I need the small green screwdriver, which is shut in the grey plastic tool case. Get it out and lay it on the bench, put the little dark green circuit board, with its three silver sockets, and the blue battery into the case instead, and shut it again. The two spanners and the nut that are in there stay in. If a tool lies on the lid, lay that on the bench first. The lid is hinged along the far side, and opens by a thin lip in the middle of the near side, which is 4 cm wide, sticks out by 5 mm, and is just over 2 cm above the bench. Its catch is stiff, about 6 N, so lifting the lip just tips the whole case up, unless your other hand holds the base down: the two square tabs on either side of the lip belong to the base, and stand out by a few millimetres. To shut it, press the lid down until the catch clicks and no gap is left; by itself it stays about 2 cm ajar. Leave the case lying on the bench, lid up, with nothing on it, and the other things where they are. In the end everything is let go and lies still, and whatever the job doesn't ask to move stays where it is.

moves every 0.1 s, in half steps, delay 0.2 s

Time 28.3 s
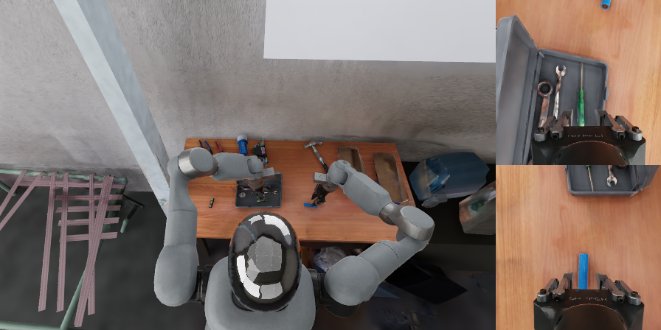C556 R582828414479598503512500599036e636724337 L521828419521598503514500401036e453690380

R499530494 L503528506
R498514498498502502464 L497514507502498500464e490518502
R498504498498502502464 L499506504502498500464e488510502
R500500500500500500475 L498500502500498500476
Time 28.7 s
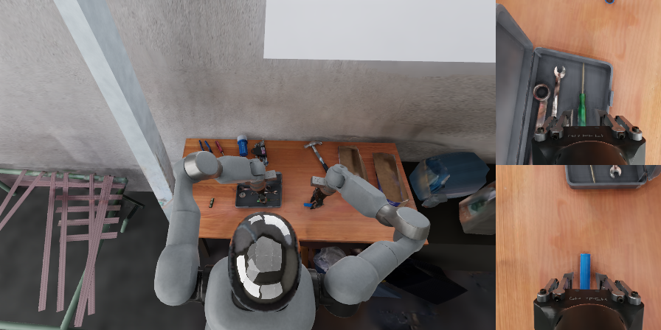C556 R582835413480598503513500599031e635727337 L523834420520598503515500401030e456695381

R498498500500500500484 L500498500500500500490
R498498500500500500484 L500500500500500500490
R498498500500500500484 L500500500500500500490
R498482500 L500482500
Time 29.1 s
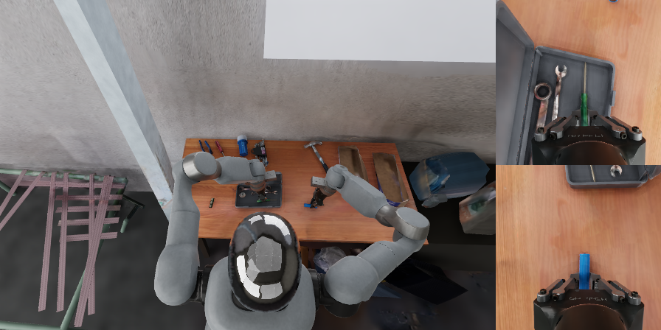C556 R582835413479598503514500599017e635727337 L523834420520598504515500401011e455696381

R498466500 L500466500
R501444504 L500446502
R503434504 L500438498
R501438506 L500442498
R501450506 L502454498
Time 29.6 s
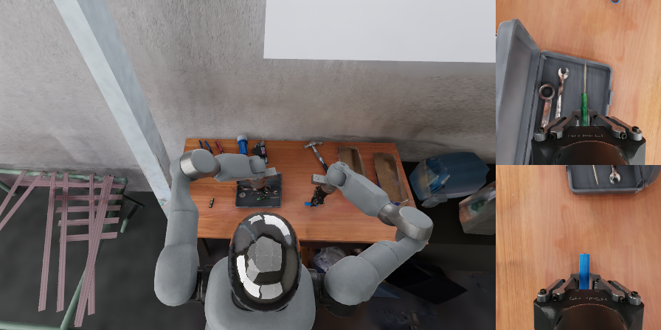C556 R581828412480598502514501599017e636725336 L523827421520598504515501401011e454691381

R500472502 L499476496
R500488502 L500492498
L497500496
hold
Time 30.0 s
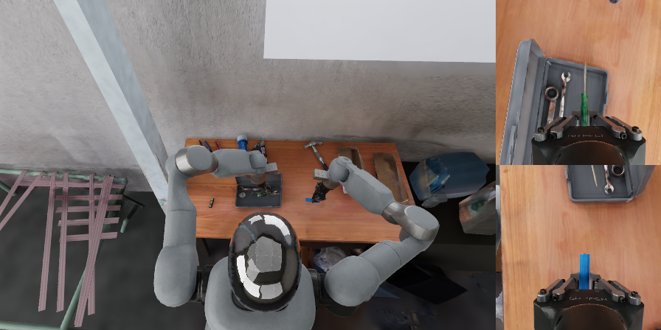C556 R581820413479598502514500599017e638721336 L523819421520598504515501401011e452686379

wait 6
R486500504 L476498500500492500490
R472500504 L451498498500484500490
R461500506 L435496496500478500490
R460500504 L432498491500478500490
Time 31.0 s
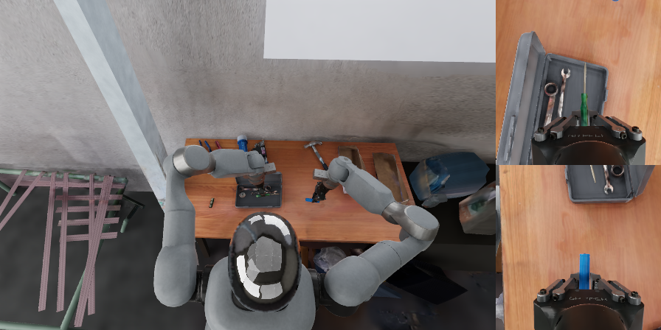C556 R580820413480598502514500599017e637721336 L520819420520598504519500402011e449685379

R462500504 L432498493500480500490
R458502505 L432498493500480500490e465468485
R454502505 L428498493500478500490e471464482
R450502504 L424496496500478502490
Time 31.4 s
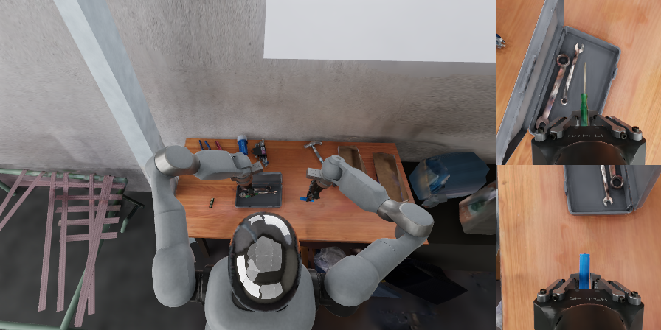C556 R574820414480598503514500599017e635722339 L506818420519598507535500406011e437683377

R450502504 L424500496500476502490
R448502504 L428498495500476500490
R450502504 L428498495500478500490e475472482
R450502504 L428500506500476500490e489468484
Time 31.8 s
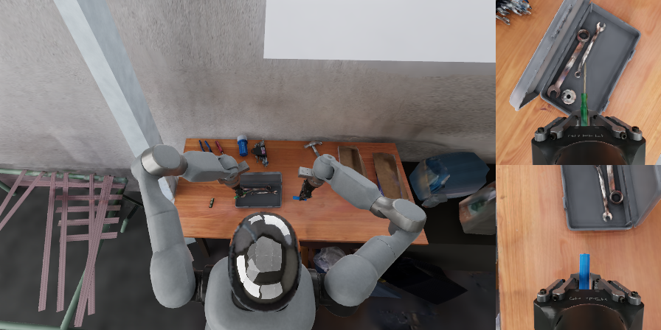C556 R565820416480598503514500599017e631724344 L491817419518598511551500414011e429677373

R448502506e476496528 L428500516500476502490
R450502506e475486530 L428502518500476502490
R457502507 L431502525502476502490
R457502507 L433502535502476502490e493492493
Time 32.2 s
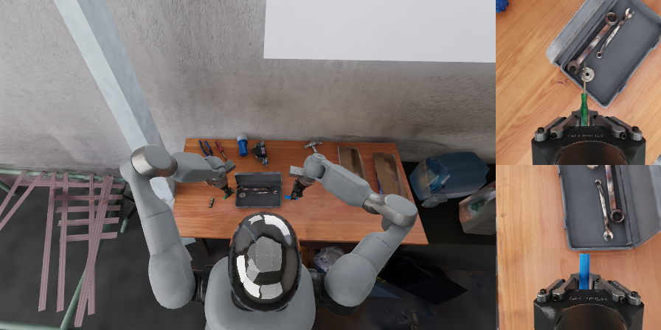C556 R554820417479598503514500599017e627723349 L477817420516598513565499424011e424674370

R459502507e466446542 L433502539502476502490e504490497
R461502508 L437500547502476502490
R461504510 L435502549502476502490
R457504509 L433504551502476502490
